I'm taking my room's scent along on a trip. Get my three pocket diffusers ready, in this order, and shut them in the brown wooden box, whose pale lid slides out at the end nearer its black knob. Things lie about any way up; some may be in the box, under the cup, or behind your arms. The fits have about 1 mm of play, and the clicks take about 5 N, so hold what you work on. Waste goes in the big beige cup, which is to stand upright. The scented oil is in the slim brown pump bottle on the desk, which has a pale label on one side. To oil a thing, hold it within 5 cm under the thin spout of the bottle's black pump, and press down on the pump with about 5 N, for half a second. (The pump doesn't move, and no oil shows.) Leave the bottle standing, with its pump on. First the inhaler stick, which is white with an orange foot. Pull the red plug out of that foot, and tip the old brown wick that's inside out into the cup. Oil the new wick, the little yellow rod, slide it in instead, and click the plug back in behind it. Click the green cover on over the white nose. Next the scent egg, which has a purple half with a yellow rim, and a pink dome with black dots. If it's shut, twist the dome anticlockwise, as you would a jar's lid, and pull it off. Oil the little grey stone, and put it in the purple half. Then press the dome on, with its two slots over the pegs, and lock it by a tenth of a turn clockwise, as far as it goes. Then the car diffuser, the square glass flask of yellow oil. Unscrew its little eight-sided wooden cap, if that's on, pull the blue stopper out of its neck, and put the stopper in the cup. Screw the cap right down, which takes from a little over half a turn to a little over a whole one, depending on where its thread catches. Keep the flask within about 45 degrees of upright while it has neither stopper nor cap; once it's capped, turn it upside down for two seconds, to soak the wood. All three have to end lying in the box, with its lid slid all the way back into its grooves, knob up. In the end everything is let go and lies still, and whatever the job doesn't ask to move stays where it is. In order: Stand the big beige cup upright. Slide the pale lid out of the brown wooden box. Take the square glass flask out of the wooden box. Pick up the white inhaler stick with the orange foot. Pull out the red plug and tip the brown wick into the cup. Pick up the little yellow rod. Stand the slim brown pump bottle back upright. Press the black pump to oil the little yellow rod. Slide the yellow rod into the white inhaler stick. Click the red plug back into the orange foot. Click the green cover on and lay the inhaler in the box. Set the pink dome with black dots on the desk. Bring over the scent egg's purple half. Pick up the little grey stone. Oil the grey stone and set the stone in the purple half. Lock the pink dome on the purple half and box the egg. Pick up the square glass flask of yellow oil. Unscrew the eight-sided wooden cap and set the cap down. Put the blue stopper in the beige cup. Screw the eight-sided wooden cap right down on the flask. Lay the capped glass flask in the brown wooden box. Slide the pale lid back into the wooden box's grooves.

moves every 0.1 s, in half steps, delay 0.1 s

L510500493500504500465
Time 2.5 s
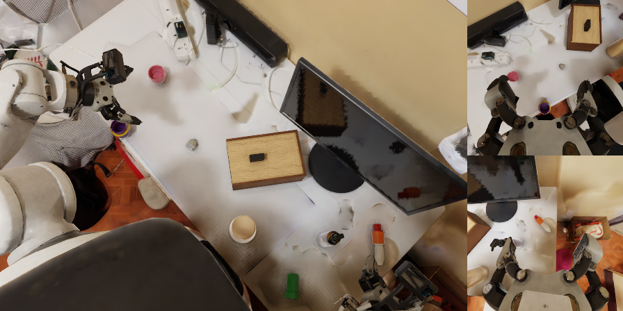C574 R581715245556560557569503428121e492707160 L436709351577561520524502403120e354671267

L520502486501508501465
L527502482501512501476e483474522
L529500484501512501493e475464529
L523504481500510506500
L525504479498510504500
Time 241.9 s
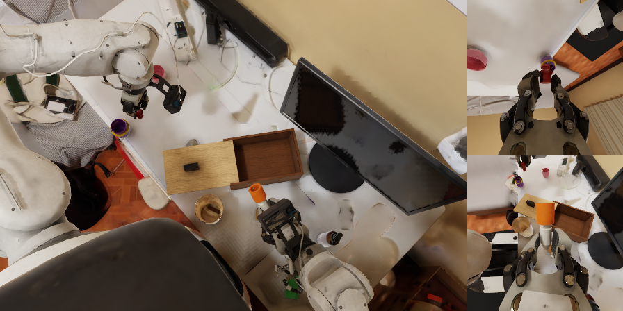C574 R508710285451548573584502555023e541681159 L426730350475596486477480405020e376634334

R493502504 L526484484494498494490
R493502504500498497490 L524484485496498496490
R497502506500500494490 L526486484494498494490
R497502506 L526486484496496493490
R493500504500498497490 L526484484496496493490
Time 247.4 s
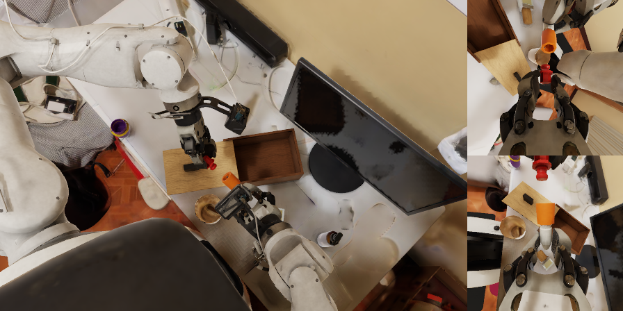C574 R496715294459558570573475563023e539686172 L476702305521579442485444419020e385639338

L513496493
L513496496500498497490
L511496495
L509496495499500499490
L507498496
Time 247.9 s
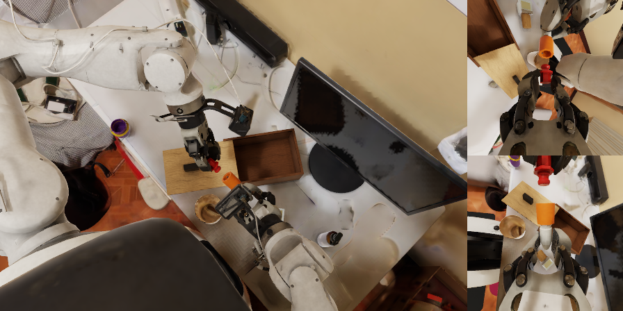C574 R496716294459558570573475563023e539686172 L478702304522578442485443419020e386640339

L507500496
L509502497e506492503
L510502496e507494504
L509502497
L510502496
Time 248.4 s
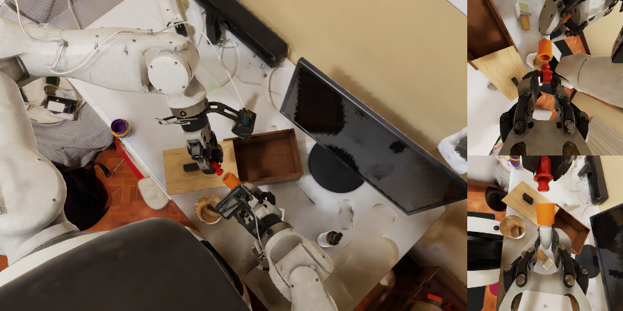C574 R496716294459558570573475563023e539686172 L480703302522578441485443419020e388640340

L509504497
L506502497
hold
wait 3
L504502499
L507506499500502500490
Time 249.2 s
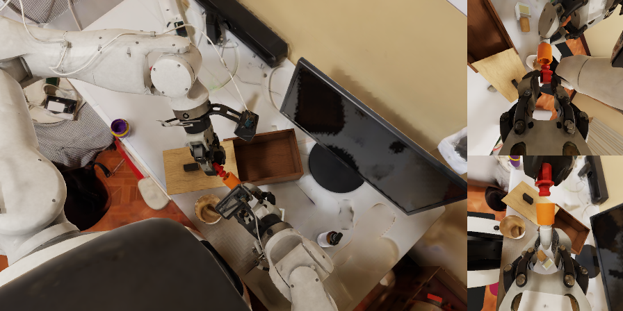C574 R496716294459558570573475563023e539686172 L481704301522578441485443419020e389641340

L509508497
L507508496
L504506496
L504506496
L506506497
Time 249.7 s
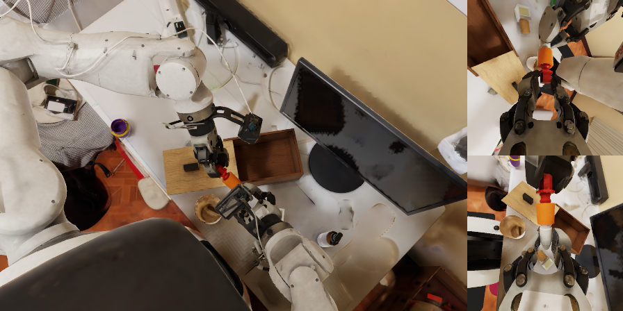C574 R496716294459558570573475563023e539686172 L483705301522578441484443419020e391642341

L504506496
L504506496
L506506494
L506504494
L506506494
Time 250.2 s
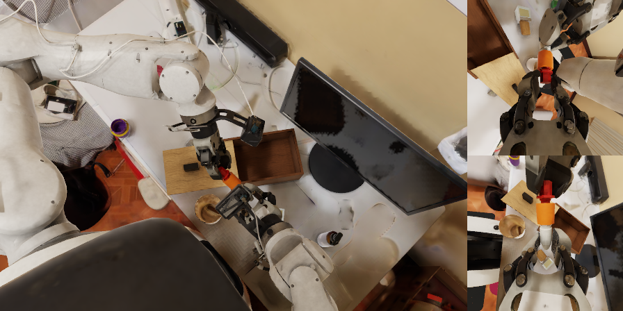C574 R497716294460559570573475563023e539686172 L484706300522578441484443419020e393643341

L504504496
L504504496
L506504494
L504504496
L503502497
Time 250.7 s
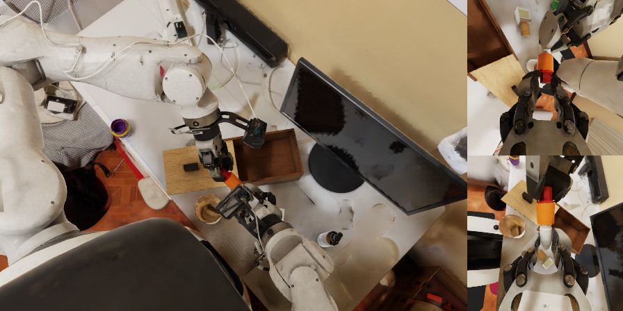C574 R497716294460559570573475563023e539686172 L485707299521578441484443419020e394644341

R497496503
R497496503
R496496501
R497496500
R496496501
R496496501
R496496501
R496496501
R496496501
R497496500
R497496500
R497496500
R497496500501500499518
R497496500501500499518 L500500497
R497498500501498501515 L499498499
R508508500 L496498504
R513510499 L497498503
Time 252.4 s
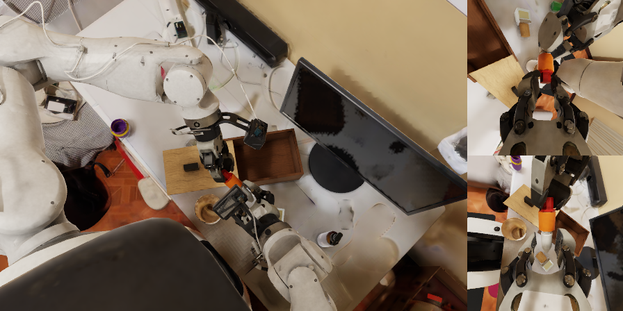C574 R495714294458557570572474564039e539686172 L486708298522578441484443419020e394644341

R511510497 L497498503
R516504488 L497498503
R520496481 L497498503
R525492476 L497498503
R525490476 L497498503
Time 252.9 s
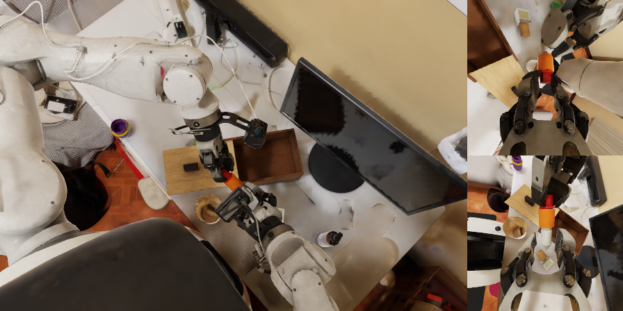C574 R496713292458557570573475564039e540685171 L486707299522578441484443419020e394644341

R520496483
R519500482496504496500
R523502475494506497500
R526500472496506498500
R526502475494506497500
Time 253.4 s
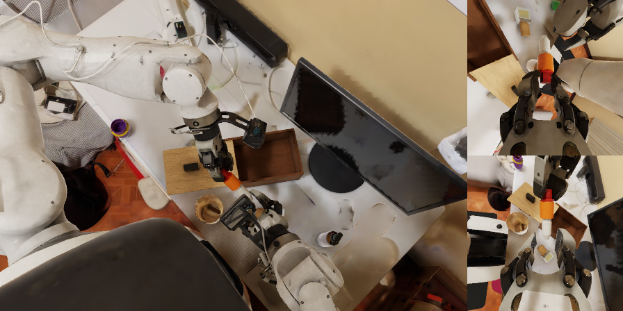C574 R499710288459558570573475564039e541683167 L485707299522578441484443419020e394644341

R523512475493510498512
R525518474492512500512
R523522469489512500508
R523522472490512498500
R519518476490510498500
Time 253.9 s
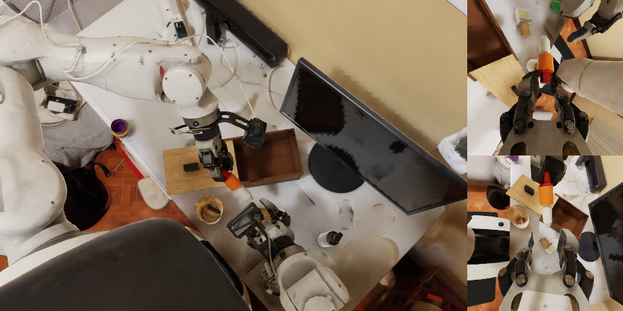C574 R503711282464561570578479559050e541681160 L485707299522578441484443419020e394644341

R519522476490510498500
R522524476490512498500
R522528474489514500500
R522526474489514500500
R520526472489512500500
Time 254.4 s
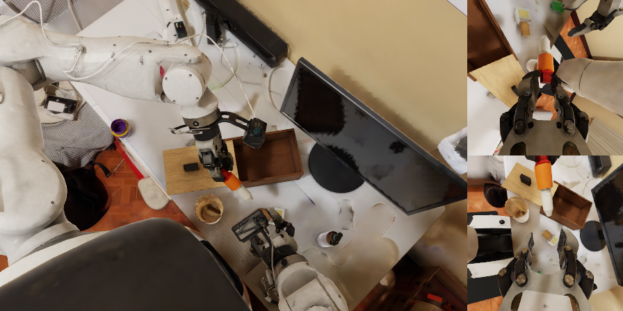C574 R506715277470566569583483553050e541680156 L485707299522578441484443419020e394644341

R517524478490510498500
R517524478490510498500e492504486
R520526475489512500500
R522528474489514500500
R520526472489514500500
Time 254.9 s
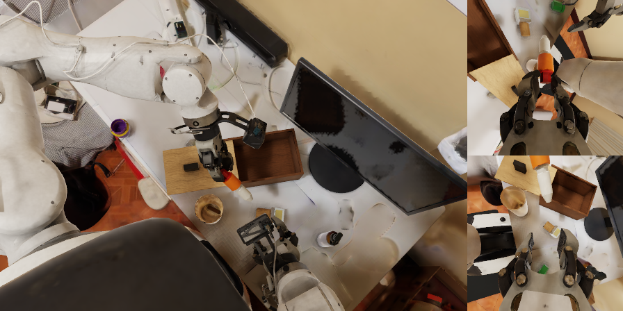C574 R509719272475571566588487546050e540680153 L485707299522578441484443419020e394644341

R520526472487512498500 Le506490503
R519522476490510498500 Le506490503
R517522478492510500500
R519526474489512500500
R520526472487514498500
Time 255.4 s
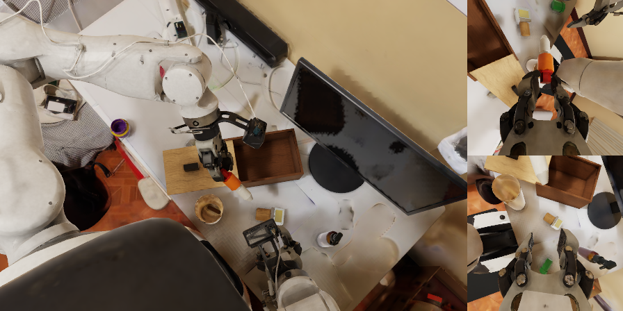C574 R512723267481575563592491539050e539680150 L485707299521578441484443419020e394643341

R520526472489512500500
R519526471489512500500
R518524475489512500500
R516522476489510500500
R519524474489512500500
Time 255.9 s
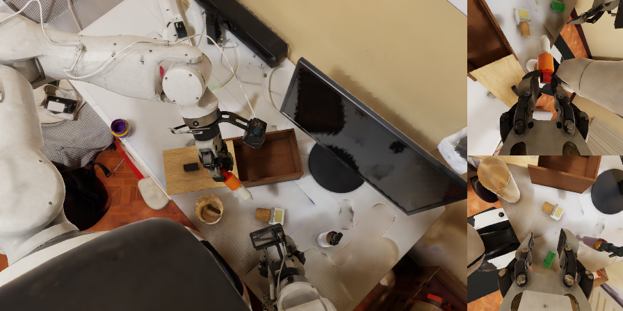C574 R515728263486580559595494530050e538679147 L485707299522578441484443419020e394643341

R522526471489512500500
R519526471489512500500
R519526471489514500500
R518522475490510498500
R518522475490510498500
